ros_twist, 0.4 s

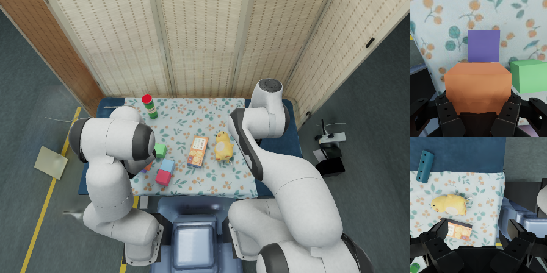R 329 -256 505, -1 -3 -100, -100 -1 1, 85. L 357 284 173, 0 1 -100, 95 -31 -1, 61. Camera -92 -26 1340, 45 -3 -89, -4 -100 1

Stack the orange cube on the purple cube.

right_twist: {linear: {x: 0.000, y: 0.000, z: 0.000}, angular: {x: 0.00, y: 0.00, z: 0.00}}
right_gripper: {position: 0.085}
left_twist: {linear: {x: 0.044, y: 0.081, z: -0.041}, angular: {x: 0.01, y: -0.04, z: -0.01}}
left_gripper: {position: 0.021}
